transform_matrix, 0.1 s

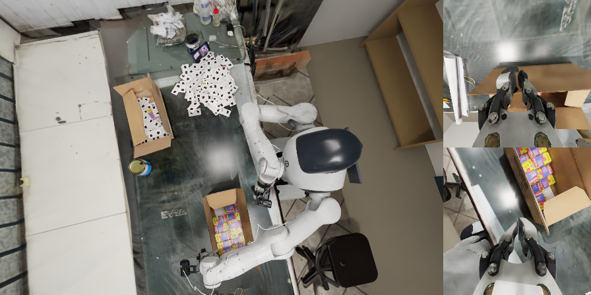R 290 155 239, 26 59 -77, 94 -33 7, 0. L 627 422 243, 28 2 -96, 1 -100 -2, 0. Camera 475 48 1388, -2 -17 -99, -99 12 0
right matrix: 0.214 0.942 0.259 0.290 0.739 -0.330 0.588 0.155 0.639 0.065 -0.766 0.239; gripper: 0.000
left matrix: 0.960 0.008 0.279 0.627 0.002 -1.000 0.022 0.422 0.279 -0.021 -0.960 0.243; gripper: 0.000

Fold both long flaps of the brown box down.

right matrix: 0.217 0.942 0.257 0.295 0.742 -0.331 0.584 0.154 0.635 0.064 -0.770 0.203
left matrix: 0.962 0.008 0.274 0.623 0.001 -1.000 0.026 0.423 0.274 -0.024 -0.961 0.218
